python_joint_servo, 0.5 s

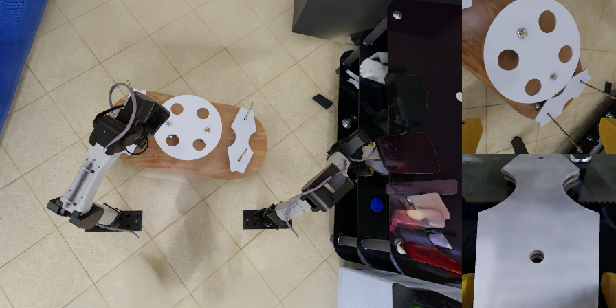R joints -46 107 60 13 47 25, 236 -729 291, -13 -91 -38, -99 14 1, 91. L joints -31 92 114 -84 1 -79, 293 127 480, 39 -26 -88, 64 -61 46, 84. Camera -14 -4 1370, 24 -12 -96, -1 -99 12
right.servo_j([-0.804, 1.871, 1.053, 0.227, 0.825, 0.435])
right.gripper.move(0.091)
left.servo_j([-0.550, 1.600, 1.985, -1.472, 0.026, -1.380])
left.gripper.move(0.084)

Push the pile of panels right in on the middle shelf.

right.servo_j([-0.581, 1.643, 0.910, -0.025, 1.019, 0.662])
right.gripper.move(0.094)
